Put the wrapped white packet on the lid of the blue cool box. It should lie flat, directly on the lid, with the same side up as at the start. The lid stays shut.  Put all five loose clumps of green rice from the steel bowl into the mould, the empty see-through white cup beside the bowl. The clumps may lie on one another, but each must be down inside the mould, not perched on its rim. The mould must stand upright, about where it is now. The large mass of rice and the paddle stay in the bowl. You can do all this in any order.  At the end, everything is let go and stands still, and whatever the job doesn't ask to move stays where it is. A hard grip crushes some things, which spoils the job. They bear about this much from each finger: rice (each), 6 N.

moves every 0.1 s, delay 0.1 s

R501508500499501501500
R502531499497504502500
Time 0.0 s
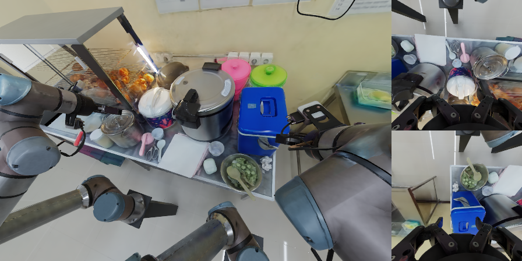C558 R567605298515586548404501528087 L389605350513587548403500526088

R502563497494508504500
R499597494491512506500
R494625489489516507500
R493605490490513506500
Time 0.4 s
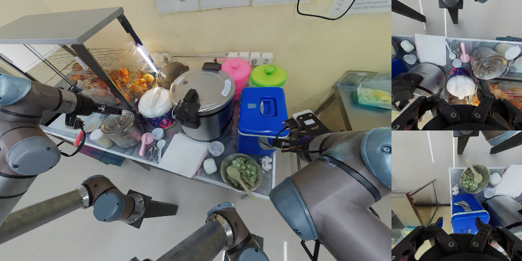C558 R567621297515589543406499535087 L389605350513587548403500526088

R487613484490515505500
R481613480489515504500
R478610476490515504500
R479591478491512503500
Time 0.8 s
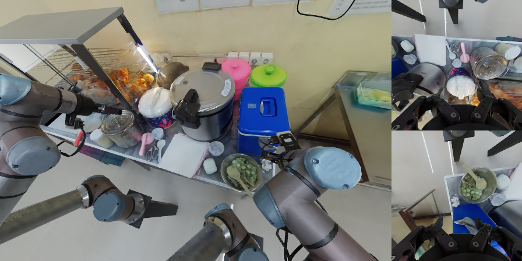C558 R564648293515593533411499546087 L389605350513587548403500526088

R485563483494509502500
R490538489496505501500
R495520494498503500500
R497510497
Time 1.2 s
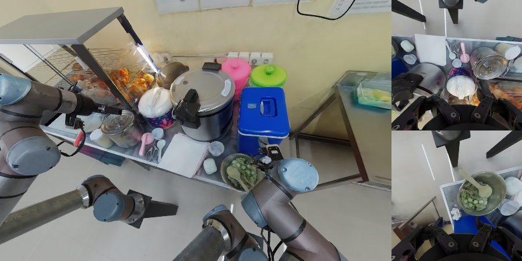C558 R561663289516595527415500552087 L389605350513587548403500526088

R499505499
R499503500
hold
hold
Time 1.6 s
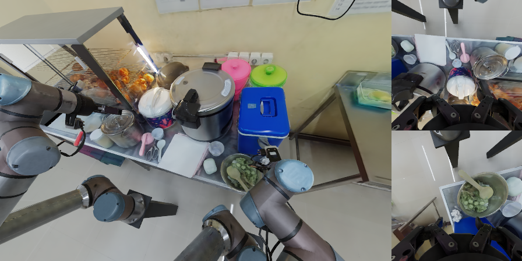C558 R560664289517595526415500553087 L389606350513587548403500526088

hold
R500499500500500500460
R500499500500500500460
R500499500500500500460
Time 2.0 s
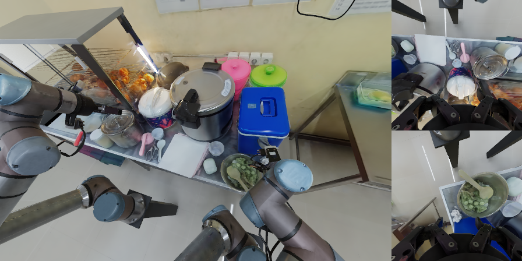C558 R560664289517595526415500553087 L389606350513587548403500526088

hold
R500499500500500500460
R501499500500500500472
R501499500500500500484
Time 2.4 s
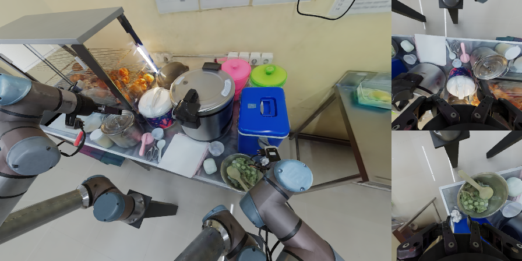C558 R560664289516595526415500553047 L389605350513587548403500526088

R501499500500500500483
R501499500500500500494
hold
hold
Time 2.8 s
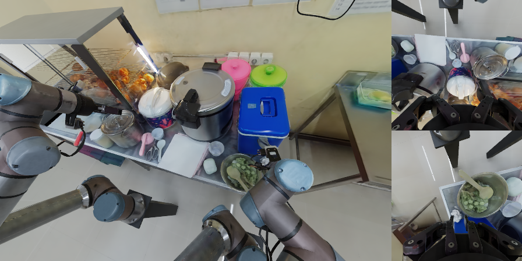C558 R561664289516595526415500553031 L389606350513587548403500526088

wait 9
R499502501
R497507504500502499500
R493513509499505498500
R488521514498509497500
R482527519498512496500
R477532523499514494500
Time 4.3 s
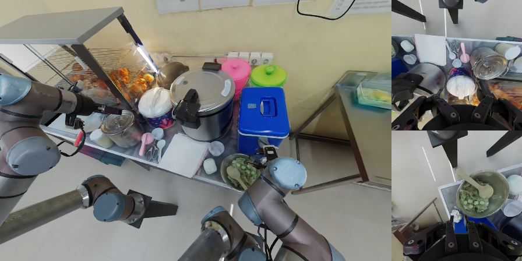C558 R559666291519595525417502556030 L389606350513587548403500526088

R471534526501516493500
R467535526503517492500
R464533524505516491500
R463530521506515492500
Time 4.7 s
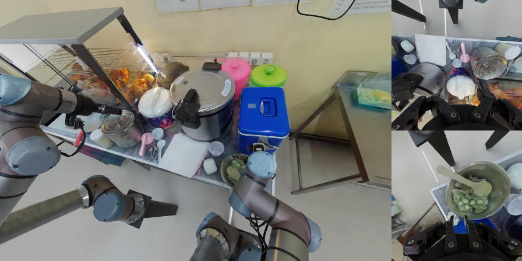C558 R552675298528594522426506567030 L389606350513587548403500526088

R466524517507513493500
R473518512506510495500
R482511507504506496500
R489507504502504498500
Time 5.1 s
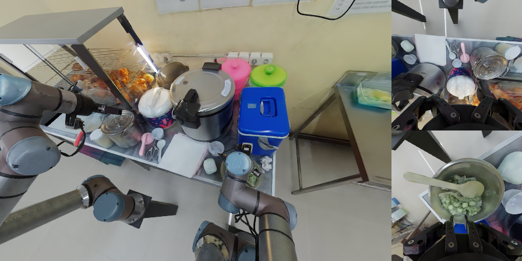C558 R545681301535591523434506575030 L389606350513587548403500526088

R495504501
R497502500
hold
hold
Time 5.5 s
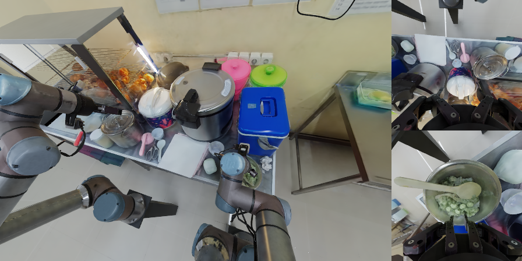C558 R543682302536590523435506576030 L389606350513587548403500526088

hold
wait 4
R503505501
R505510503501500499500
R506514504501501499500
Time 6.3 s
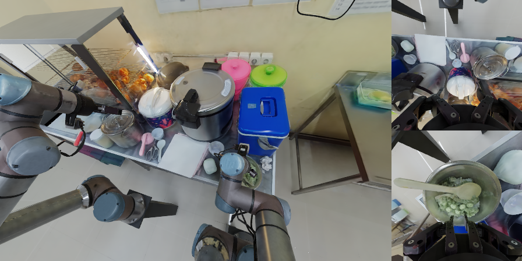C558 R543682302537590523436507576030 L389606350513587548403500526088

R508517505
R508518505501502499500
R509519505
R509519505501502499500
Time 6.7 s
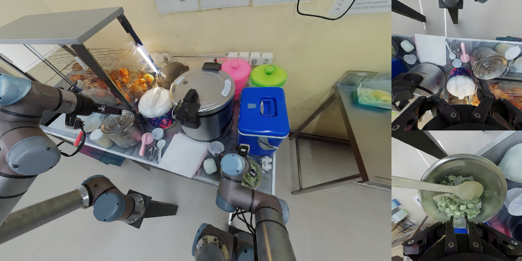C558 R545686303538590524436506577030 L389606350513587548403500526088

R509520505501503499500
R509520505
R509520505
R509520505501502499500
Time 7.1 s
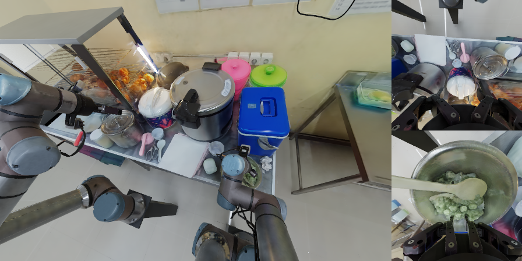C558 R547691304539589524438506578030 L389606350513587548403500526088

R509520505
R508518505
R507516504
R506513503
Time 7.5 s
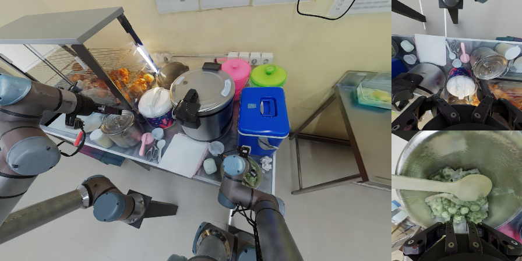C558 R549696305539589524439506579030 L389606350513587548403500526088

R505510503
R504507502
R503505502
R502503501
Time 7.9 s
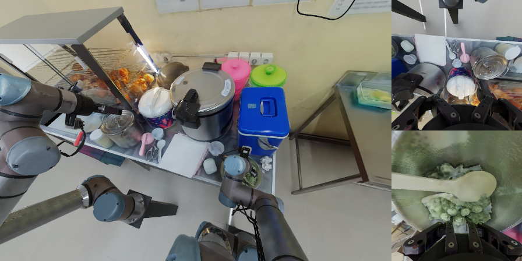C558 R550698306540589524439506579030 L389606350513587548403500526088

R501502501
R501501501500501500491
R501501500500501500491
R501500500500501500491
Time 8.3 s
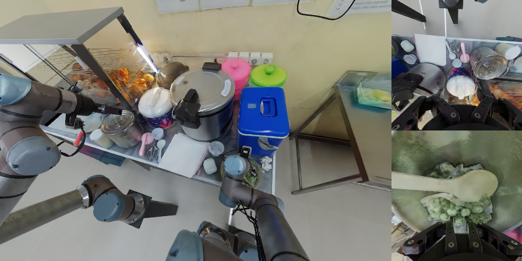C558 R550699306540589524439506579030 L389606350513587548403500526088

R501500501
hold
hold
R499497500
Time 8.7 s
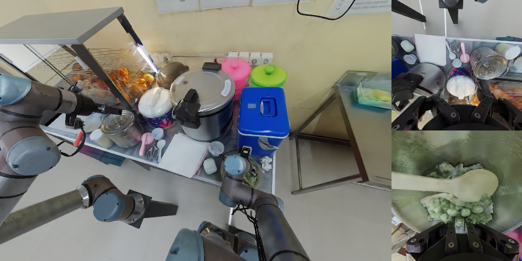C558 R550699306540589523440506579022 L389606350513587548403500526088

R497495499
R495491498
R494487497
R493484496
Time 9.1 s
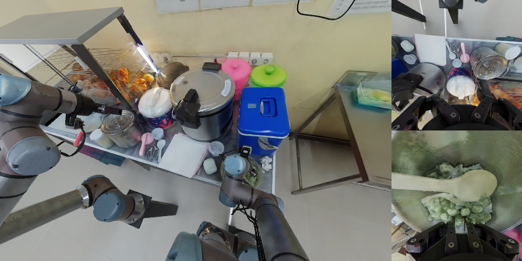C558 R550698306540589523440506579022 L389606350513587548403500526088

R492482495500498501500
R492481495
R492481495
R491481495499498501500
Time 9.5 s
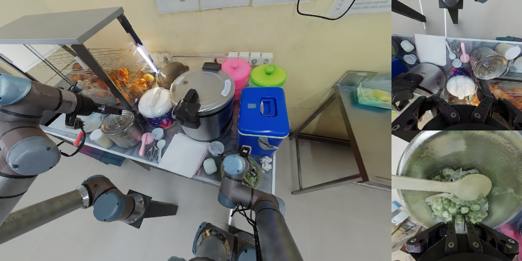C558 R548694305539589523439506579022 L389606350513587548403500526088

R491481495499498501500
R491481495
R491481495499497501500
R492481495
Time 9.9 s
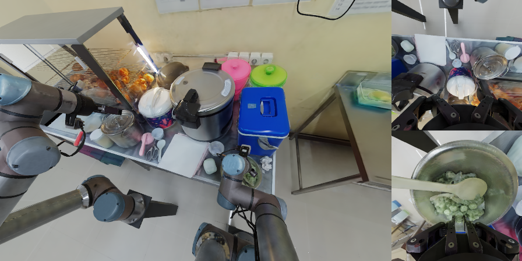C558 R546689303538589523438506578022 L389606350513587548403500526088

R492481495
R492481496500497501500
R491481496
R493485497
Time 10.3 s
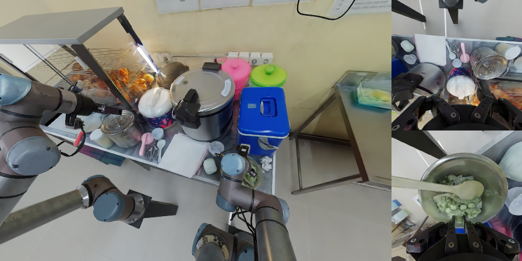C558 R545685303537590523437506577022 L389606350513587548403500526088

R495490498
R497494498
R498497499
R499498499
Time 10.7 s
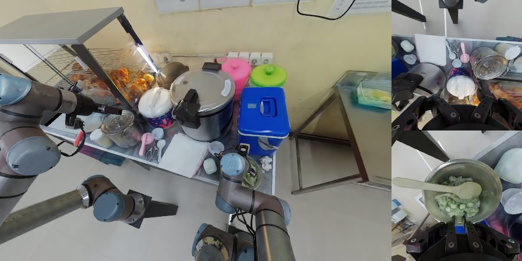C558 R543682302537590524436506576022 L389606350513587548403500526088

hold
hold
hold
hold
